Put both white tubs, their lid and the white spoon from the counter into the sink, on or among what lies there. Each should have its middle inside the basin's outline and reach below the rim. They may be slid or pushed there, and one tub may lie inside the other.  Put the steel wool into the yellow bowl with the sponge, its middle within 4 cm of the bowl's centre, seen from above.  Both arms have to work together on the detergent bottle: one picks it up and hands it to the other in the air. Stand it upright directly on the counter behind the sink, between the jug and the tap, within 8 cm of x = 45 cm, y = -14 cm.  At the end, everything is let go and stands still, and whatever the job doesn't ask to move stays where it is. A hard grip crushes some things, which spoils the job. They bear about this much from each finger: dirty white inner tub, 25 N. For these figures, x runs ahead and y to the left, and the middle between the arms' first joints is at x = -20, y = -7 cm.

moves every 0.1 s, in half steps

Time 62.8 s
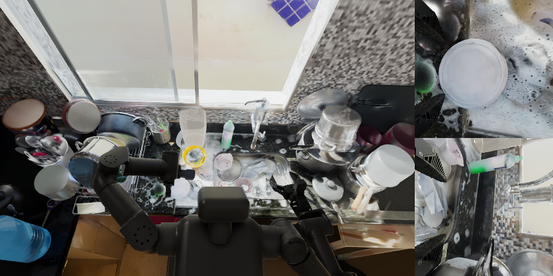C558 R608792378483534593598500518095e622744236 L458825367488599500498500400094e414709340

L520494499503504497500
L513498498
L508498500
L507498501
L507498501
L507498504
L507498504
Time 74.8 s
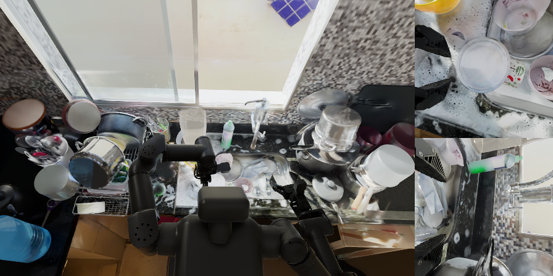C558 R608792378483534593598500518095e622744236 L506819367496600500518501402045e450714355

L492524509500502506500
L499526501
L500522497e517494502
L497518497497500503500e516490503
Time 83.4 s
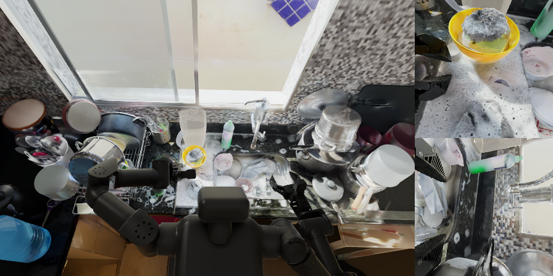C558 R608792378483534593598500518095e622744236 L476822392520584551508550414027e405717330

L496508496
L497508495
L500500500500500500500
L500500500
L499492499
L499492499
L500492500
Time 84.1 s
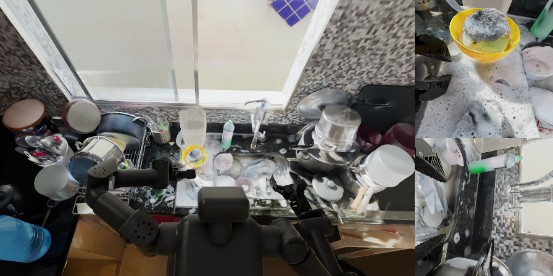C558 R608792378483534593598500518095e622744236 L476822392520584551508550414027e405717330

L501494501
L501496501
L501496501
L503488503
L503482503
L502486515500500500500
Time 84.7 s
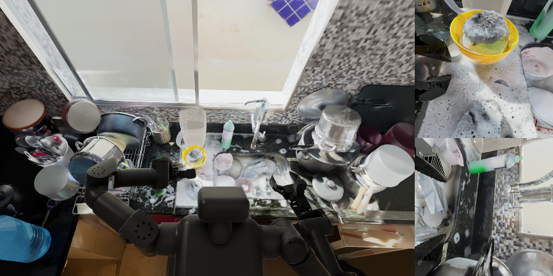C558 R608792378483534593598500518095e622744236 L476820392520584550507550414027e405716330

L501494523497500500500
L501496525
L504496522
L504496520500500500500
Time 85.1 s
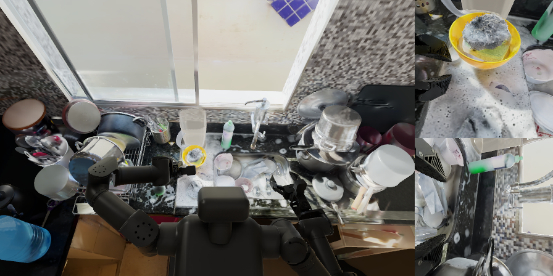C558 R608792378483534593598500518095e622744236 L476820395519585549507548413027e406716332

L504496520
L504496522500498500500
L504496517
L503496511
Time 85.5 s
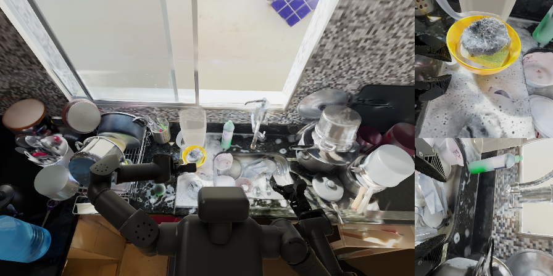C558 R608792378483534593598500518095e622744236 L476820398519586548508548412027e407716333

L502498504
L502498504
L502496504
L502496504
L503498503
hold
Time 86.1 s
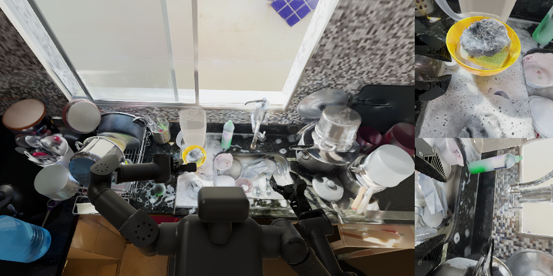C558 R608792378483534593598500518095e622744236 L477820398519585548508548412027e407716333

hold
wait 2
L497504506
L496510510
L500512518
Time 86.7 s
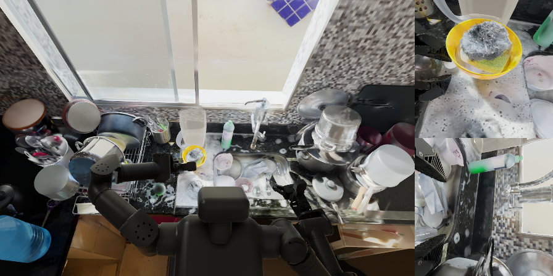C558 R608792378483534593598500518095e622744236 L476820401519585549508548413027e408716334

L501510520
L501506520
L501504514
L502504513
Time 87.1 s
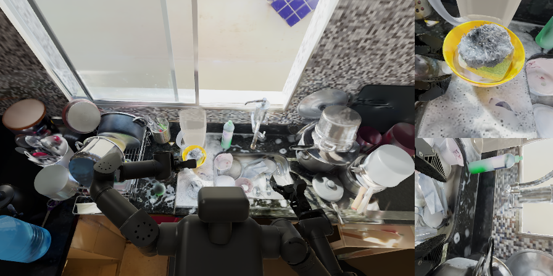C558 R608792378483534593598500518095e622744236 L476821404519585549508548413027e410716335

L502502507
L500502508499502499500
L503500511
L499500510
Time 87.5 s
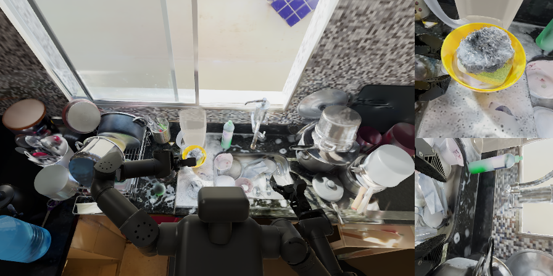C558 R608792378483534593598500518095e622744236 L476822406519586548508547412027e410716336

L503500508
L502500513500502500500
L502500507
hold
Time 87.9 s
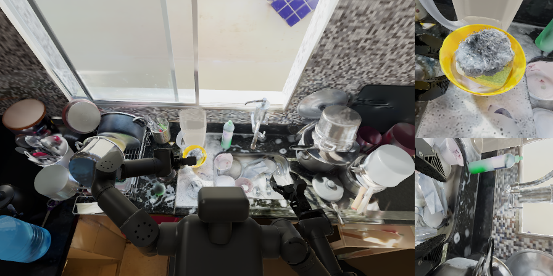C558 R608792378483534593598500518095e622744236 L477822408520586548507547412027e411716337

hold
hold
L499500504
L499500507
L499500507
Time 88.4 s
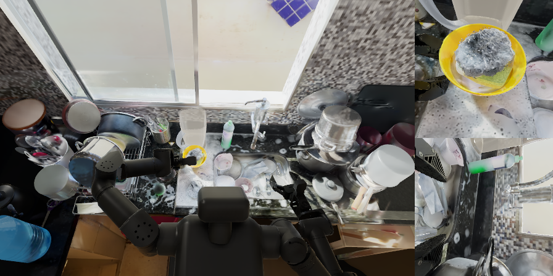C558 R608792378483534593598500518095e622744236 L477822408520586547507547412027e411716337

L499498504
L499498504
L499498504
L499498504
L499498504
L499498504
L499498504
L499498504
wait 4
L499498504501502501500
L498498509502502504500
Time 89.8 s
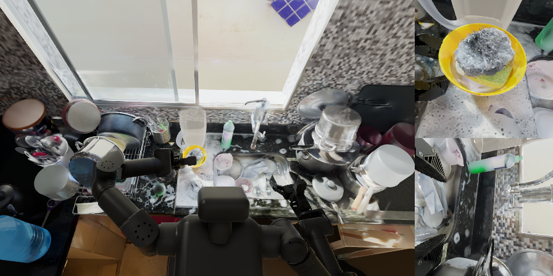C558 R608792378483534593598500518095e622744236 L477822408520586547506547412027e411716337

L496498507
L497498506
L495498506
L495498506
L496498507
L497498506
L495498506
L495498506
L496498504
L496498504
L496498504
L496498504
L496498504
L497496503504498498500
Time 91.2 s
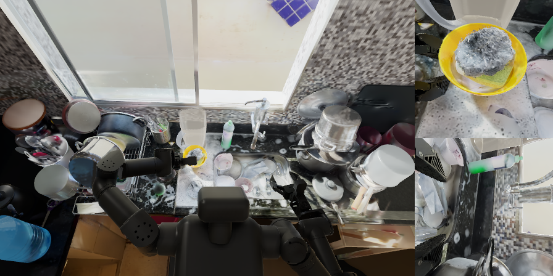C558 R608792378483534593598500518095e622744236 L477822408520586547505547412028e412716337

L500496500507498498500
L500496500508498500500
L503496500508498500500
L503496500508498500500
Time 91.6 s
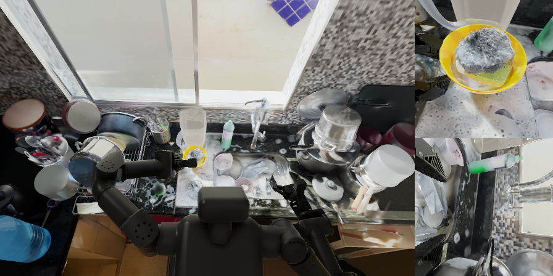C558 R608792378483534593598500518095e622744236 L477822408519583552507552415028e411717336

L501494501508496500500
L500494500510496498500
L500494500510498498500
L500496500508498500500
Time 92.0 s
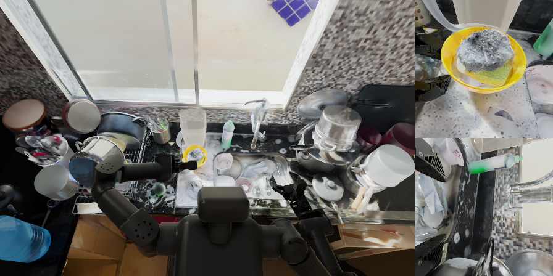C558 R608792378483534593598500518095e622744236 L477821408518579558508557419028e410719335

L500496500508498500500
L501496499510498498500
L500496500511498499500
L500496500511498499500
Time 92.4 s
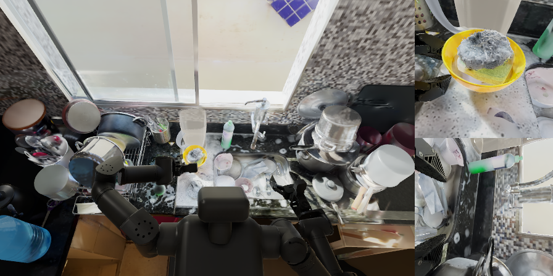C558 R608792378483534593598500518095e622744236 L477820409518574565510564424028e410720334

L501496499511498499500
L502504489508498500500
L502508486506498500500
L501508490507498501500
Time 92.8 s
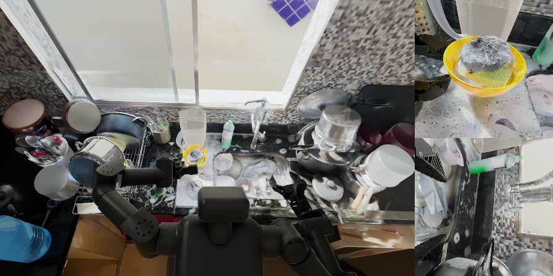C558 R608792378483534593598500518095e622744236 L476819410516568572511571430027e410723333

L500506494511498502500
L503508497509500502500
L500510500506500503500
L499508499501500501472
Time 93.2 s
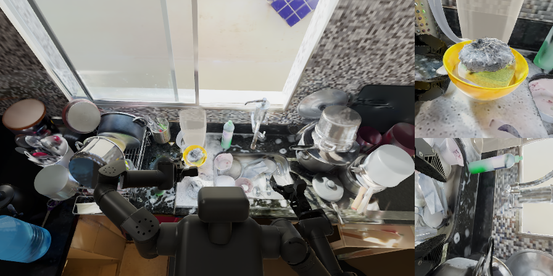C558 R608792378483534593598500518095e622744236 L476818412514562577510576436023e410725333

L501510490497500500472
L502508491497500500481
L501510490497500500484
L501510490496500499484
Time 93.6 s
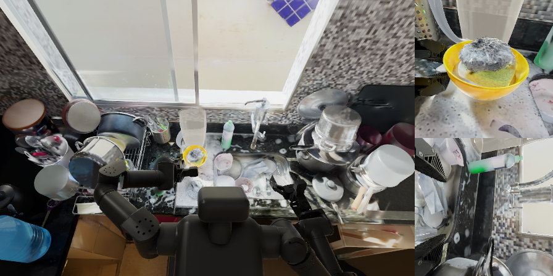C558 R608792378483534593598500518095e622744236 L476818412514562577510577437016e411725333

L501510490496500499484
L501508460496498507490
L498504431496496513490
L502514438492498509490e498520490
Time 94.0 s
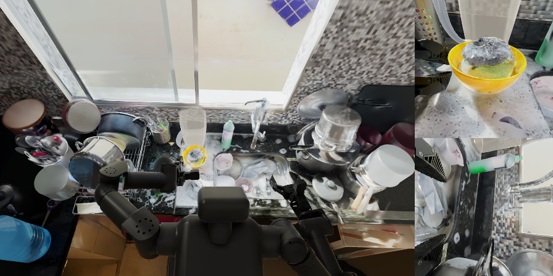C558 R608792378483534593598500518095e622744236 L475816408509561579507579439014e411727333

L504510436491500508490e498524487
L498504418492496509490
L502508435492498506490
L504498436492500506490
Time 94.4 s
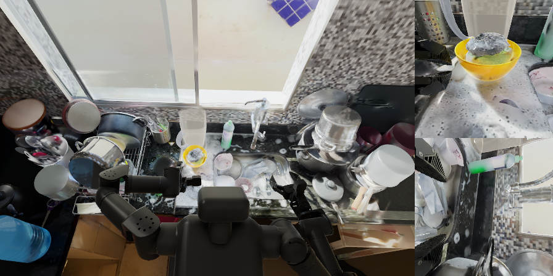C558 R608792378483534593598500518095e622744236 L474814398504562579504579438013e411731331

L497480422492498509490
L499468414493500507490
L497460419495500506490
L496452424495500503490e494504492
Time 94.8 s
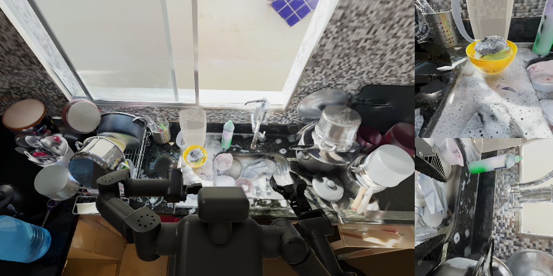C558 R608792378483534593598500518095e622744236 L473806383499563578500578437009e410734329

L495444428496500499491e490476505
L491428444497500500492
L492422449497500500493
L494406468500502500494
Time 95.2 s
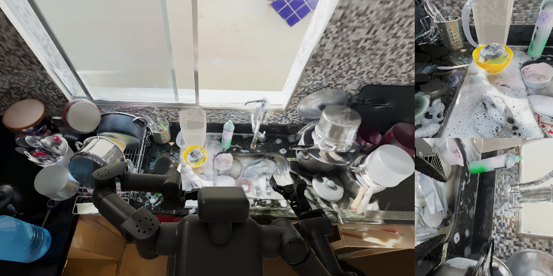C558 R608792378483534593598500518095e622744236 L472793372499565576502576435006e409721332

L487382478503502503494e506312535
L488370489504502504494e500342506
L493374493
L498428496
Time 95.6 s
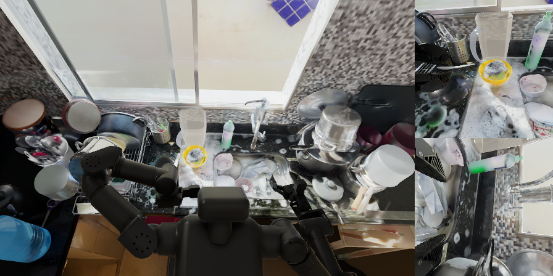C558 R608792378483534593598500518095e622744236 L470770369499564577500577436006e409694335

L503474500
L500502492
L500504492
L500506492
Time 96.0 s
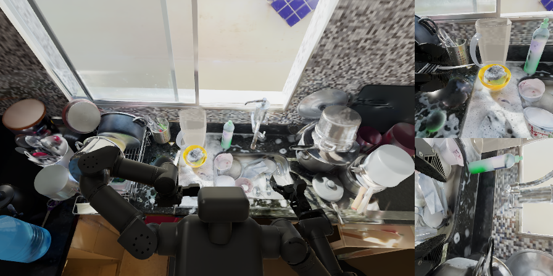C558 R608792378483534593598500518095e622744236 L470768370499563578500578437006e409692334

L501506490
L500504492
L500502494
hold
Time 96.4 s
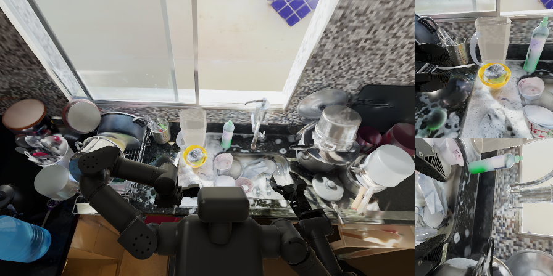C558 R608792378483534593598500518095e622744236 L470768369499564577500577436006e409692334

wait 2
L527488506501512496506
L556476510501524493500
L556470512504522493500
L559474512504522493500e506478500
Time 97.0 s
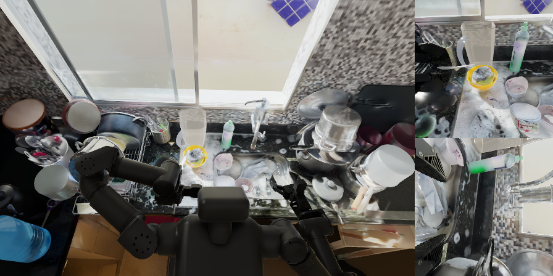C558 R608792378483534593598500518095e622744236 L480765370512564576494577437006e409692334

L567480512502528491500e501484499
L557478511504524493500
L556492510503520494500
L566506510503522494500
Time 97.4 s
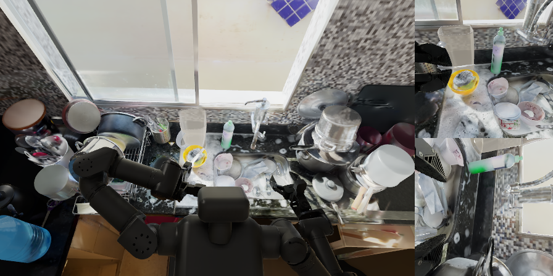C558 R608792378483534593598500518095e622744236 L493763373529561574487579440006e409691334

L567512509501524493500
L564522506500522494500
L560532505498518496500e521498519
L563540505497518497500e528492523
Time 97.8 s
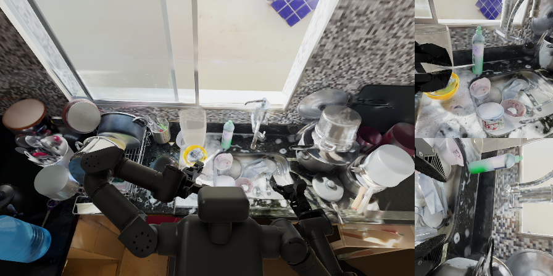C558 R608792378483534593598500518095e622744236 L507767375543559569482580443006e412694337

L535524509499510499500
L536526508497510500500
L553532513499514499500
L560538514500514497500
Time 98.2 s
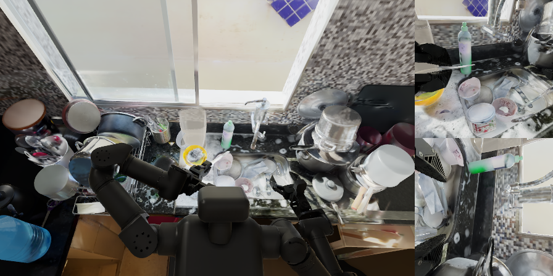C558 R608792378483534593598500518095e622744236 L518772377550558564478580445006e417694341

L532530507499508499500
L534530507497510500500
L550532513497512497500
L559538515498514496500
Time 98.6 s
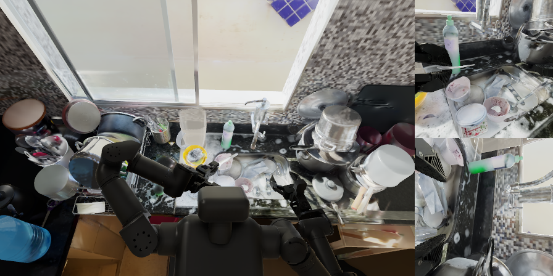C558 R608792378483534593598500518095e622744236 L527777379557558559475580446006e422696345

L535528509499508499500
L535528509500508500500
L553532513500514497500
L559540512497516497500
